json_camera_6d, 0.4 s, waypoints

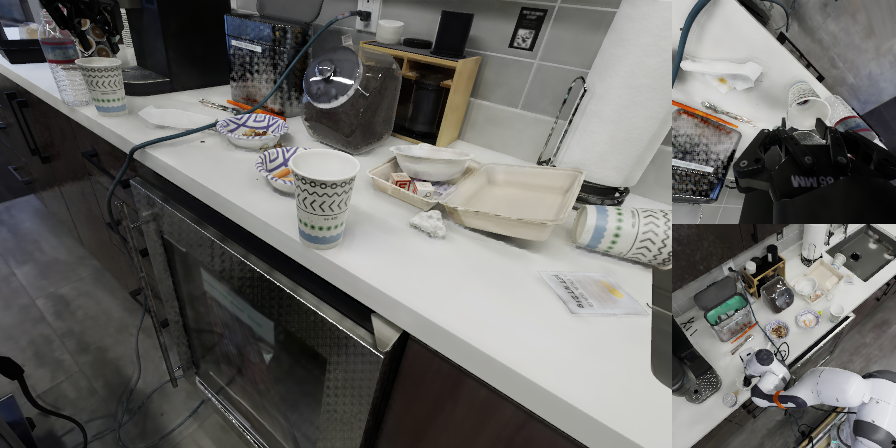R -507 -381 748, -8 58 81, -100 -8 -4, 57. Camera 299, 9 -82 -56
{"arm": {"position": [-0.507, -0.381, 0.748], "rotation": [-0.042, 0.814, -0.580, -0.996, -0.078, -0.037], "gripper": 0.057}}

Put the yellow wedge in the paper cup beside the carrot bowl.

{"arm": {"position": [-0.347, -0.308, 0.670], "rotation": [0.141, 0.743, -0.654, -0.985, 0.038, -0.169], "gripper": 0.063}}
